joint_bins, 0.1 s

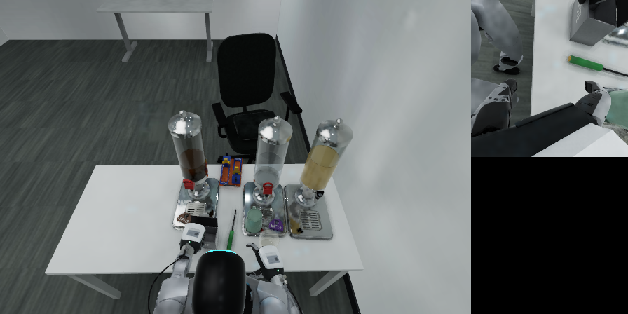R joints 50 -24 -3 -29 -52 -25 -4, 180 -85 99, 16 61 -78, 97 6 24, 96, tips 12 79 173, 12 197 176, -1 112 104, -22 117 102, -41 127 102. L joints 24 17 -10 -37 85 4 -34, 258 121 67, 6 -27 -96, 99 -7 8, 2, tips 13 122 158, 19 146 170, 17 112 102, 38 117 97, 57 126 93. Camera -128 -36 1108, 65 2 -76, 4 -100 0

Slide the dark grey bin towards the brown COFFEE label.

128 128 128 128 128 128 128 255 128 128 128 128 128 128 128 128 128 128 128 128 128 128 128 130 135 136 129 118 125 131 0 128 128 128 128 128 128 128 128 128 128 128 128 128 128 128
